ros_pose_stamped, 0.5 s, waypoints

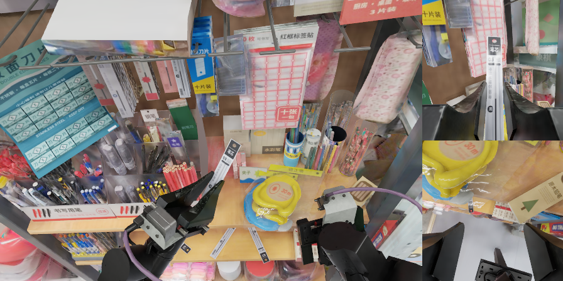R 167 -133 357, 82 23 -52, 28 -96 2, 77. L 178 86 545, 63 -56 54, -60 -79 -11, 21. Camera -128 10 1065, 61 13 -78, 8 -99 -10
right_pose: {position: {x: 0.1666, y: -0.1326, z: 0.3575}, orientation: {x: -0.863, y: -0.128, z: -0.485, w: 0.060}}
right_gripper: {position: 0.0774}
left_pose: {position: {x: 0.1780, y: 0.0859, z: 0.5452}, orientation: {x: 0.437, y: -0.198, z: 0.839, w: 0.255}}
left_gripper: {position: 0.0208}

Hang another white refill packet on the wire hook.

right_pose: {position: {x: 0.1626, y: -0.0771, z: 0.2208}, orientation: {x: -0.818, y: -0.151, z: -0.547, w: 0.093}}
right_gripper: {position: 0.0613}
left_pose: {position: {x: 0.2033, y: 0.1585, z: 0.6624}, orientation: {x: 0.404, y: -0.134, z: 0.900, w: 0.091}}
left_gripper: {position: 0.0105}
